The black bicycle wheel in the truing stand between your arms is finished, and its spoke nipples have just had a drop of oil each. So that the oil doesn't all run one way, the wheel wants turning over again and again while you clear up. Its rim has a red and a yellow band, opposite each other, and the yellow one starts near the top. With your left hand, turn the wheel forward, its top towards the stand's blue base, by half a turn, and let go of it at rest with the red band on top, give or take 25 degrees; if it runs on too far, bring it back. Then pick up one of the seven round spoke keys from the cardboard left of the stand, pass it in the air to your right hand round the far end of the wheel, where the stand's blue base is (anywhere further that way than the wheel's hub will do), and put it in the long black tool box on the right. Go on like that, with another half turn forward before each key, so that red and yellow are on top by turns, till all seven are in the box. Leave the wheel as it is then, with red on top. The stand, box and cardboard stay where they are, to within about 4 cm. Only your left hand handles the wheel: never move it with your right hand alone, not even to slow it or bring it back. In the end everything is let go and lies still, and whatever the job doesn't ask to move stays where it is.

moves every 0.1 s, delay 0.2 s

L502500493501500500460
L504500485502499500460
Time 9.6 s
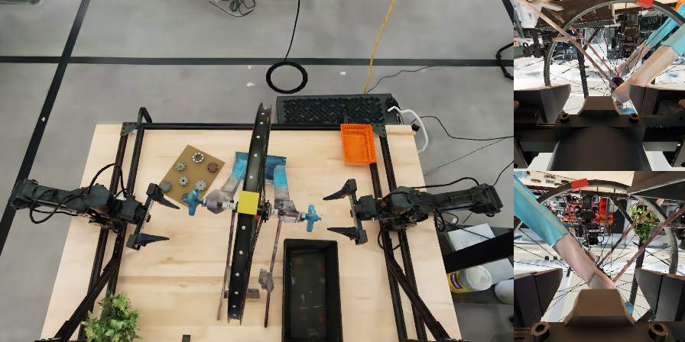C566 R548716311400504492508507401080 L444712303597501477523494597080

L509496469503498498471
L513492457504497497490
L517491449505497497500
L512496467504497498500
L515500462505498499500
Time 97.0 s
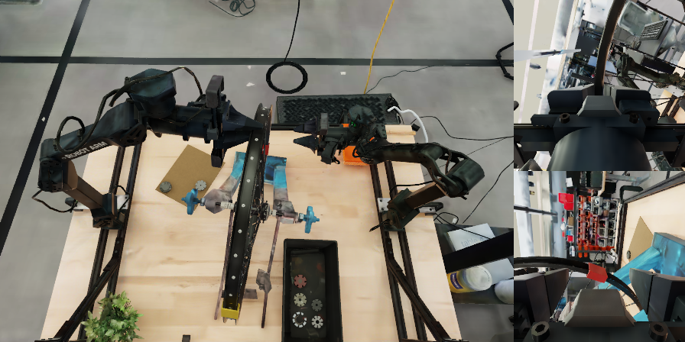C566 R526708374401509510509599505066 L503628327599500486495593463011

R468497514499502503500 L510548551468501506500
R477499507 L509553546467501507500
R488501502 L508559539467502506500
R496501501 L507562533467503506500
L506562525469502506500
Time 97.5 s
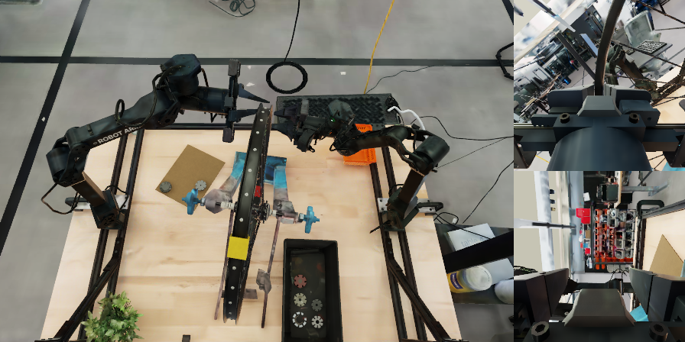C566 R511706384401499515499600501066 L507651356599501488489556418012

L505560517471502505500
L504543510480501503500
L503528504487501502500
L502512500495501501500
L501504499
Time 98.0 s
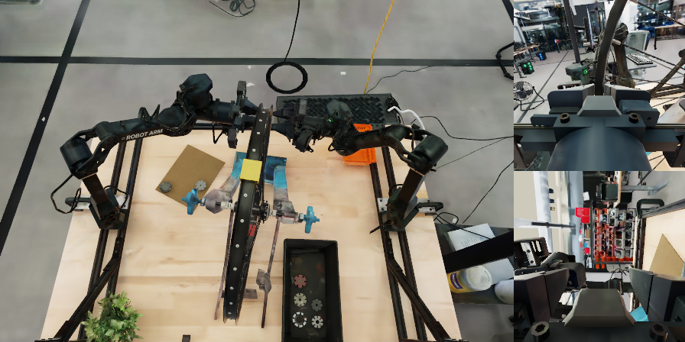C566 R511706384401499515500600501066 L508678366599501485485511402011

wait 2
L501500498
L501501498
hold
L500501499500500500527
L500501499500500500527
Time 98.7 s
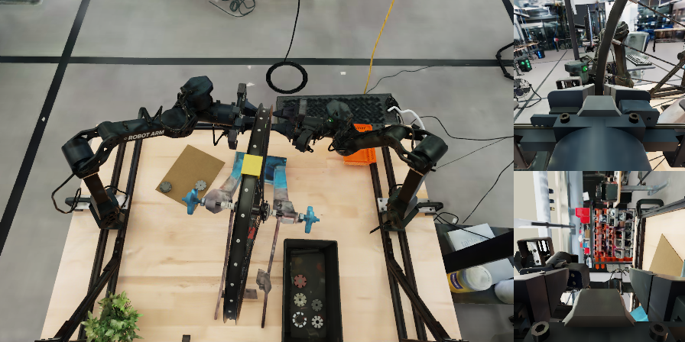C566 R511706384401500515500600500066 L508680366599501485485508401011

L492500501500500500518
L485500503
L468506503504503504500
L454512502508505507500
L445524496515511514519
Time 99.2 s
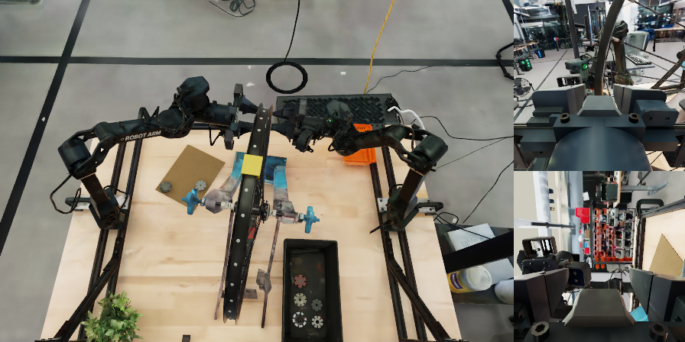C566 R511706384401500515500600500066 L502680366599503484484509402037

L445535492520515520519
L444538489523518522511
L444538490524518521500
L445536490523518521500
L445540491523517522500
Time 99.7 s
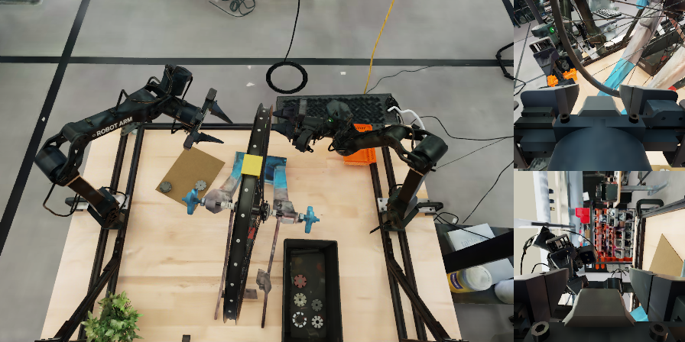C566 R511706384401500515500600500066 L474696362585541466452529417055

L446542491523517523500
L448544491523517523500
L450545491523517522500
L451547491523517522500
L453548491522517522500
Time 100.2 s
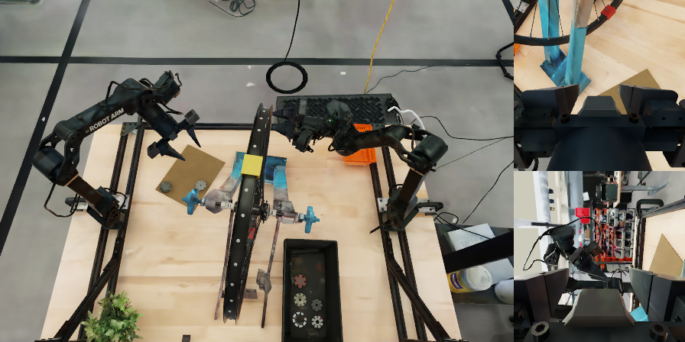C566 R511706384401500515500600500066 L449714356552579466421530447055

L455549491523517522500
L459547491521516520500
L461544493520515519500
L473531495514510513500
L483519497510507508500
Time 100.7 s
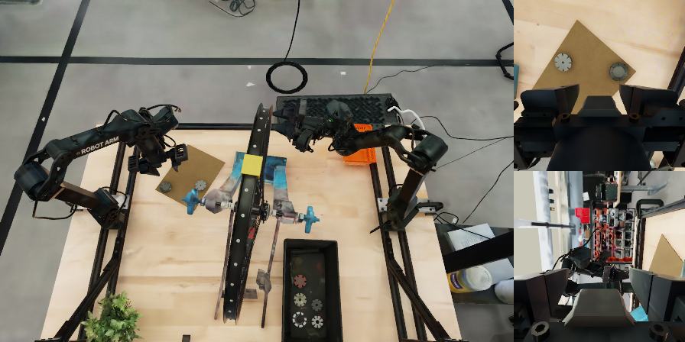C566 R511706384401500515500600500066 L426737351511599490402509483055

L493508499504502503500
L498503499
hold
hold
hold
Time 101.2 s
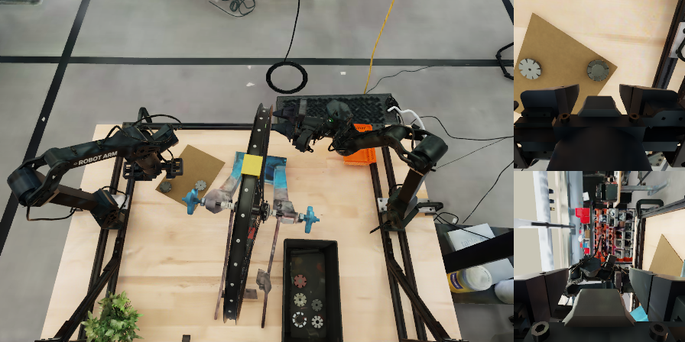C566 R511706384401500515500600500066 L420744349500600501400500492055

hold
L501508499
L502516498
L503527497
L503535497
L501529498
L500519499
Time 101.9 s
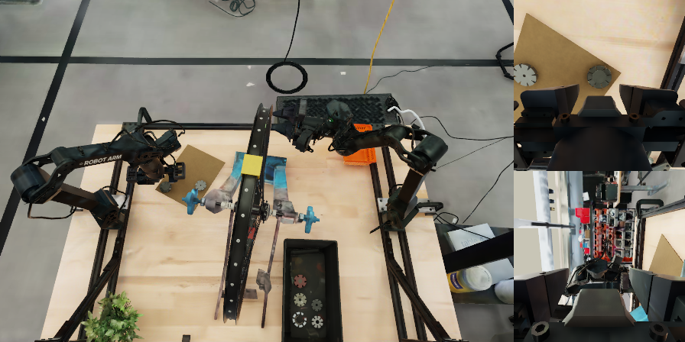C566 R511706384401500515500600500066 L421752348500600501400500492055

L500509500500500500460
L499505499500500501460
L501501501500500500460
L500501500500500500461
L499492499500501500461
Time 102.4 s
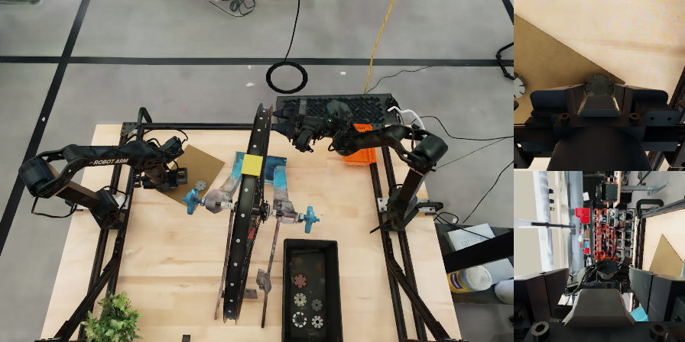C566 R511706384401500515500600500066 L421759348500600501400500492040

L499483499500500500461
L510466506506507493490
L519454512512513487490
L531453520519521480490
L537458523522525477490
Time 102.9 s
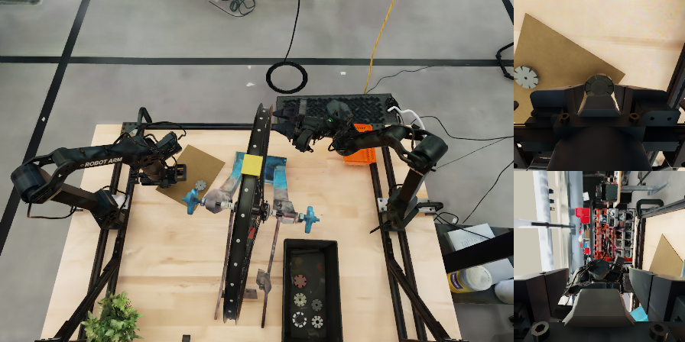C566 R511706384401500515500600500066 L425747351509599508400509501040

L541461525524528475490
L541460525524528474490
L542462524524527475490
L545462523525527475490
L551464522525527475490
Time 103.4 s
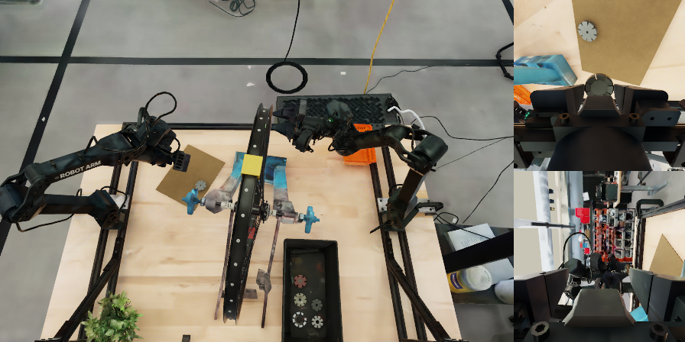C566 R511706384401500515500600500066 L442730362552581528420535548040

L555467522524527475490
L560471521523526476490
L563474519522525477490
L565478517521523478490
L566480515519522479490
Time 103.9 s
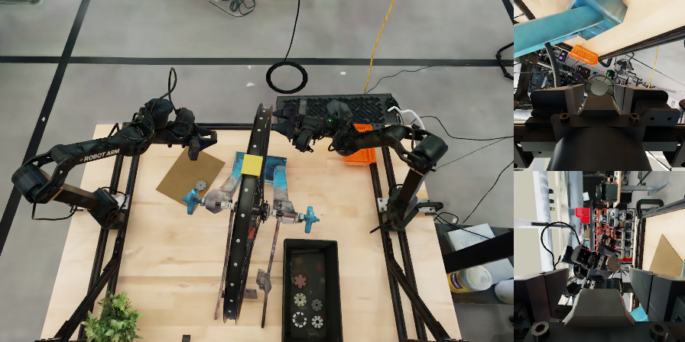C566 R511706384401500515500600500066 L474713376593534516473529592040

L562482514518520481490
L558484514517519482490
L542488510513514487490
L527493506508509492490
L512497503503503497490
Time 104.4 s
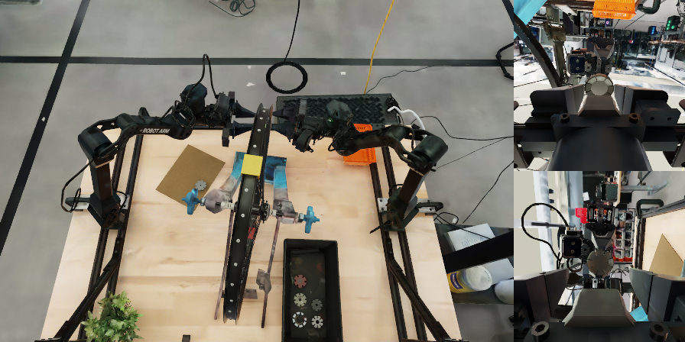C566 R511706384401500515500600500066 L501706383599504490509506599040

L504499501
hold
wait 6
R493499502
R485499502
R481498503
